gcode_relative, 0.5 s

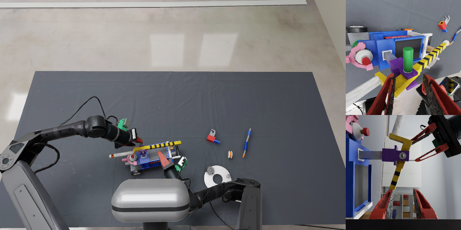R 359 2 227, 88 48 -5, 4 3 100, 35. L 406 98 253, 3 -52 -86, 18 -84 51, 35. Camera 65 -30 1208, 45 -3 -89, -3 -100 2

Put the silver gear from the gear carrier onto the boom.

T1 G91 G1 X-2.9 Y-28.9 Z-8.5 A-4.4 B3.2 C0.7 S37.8
T2 G91 G1 X0.0 Y3.0 Z5.6 A0.0 B0.0 C0.0 S35.7
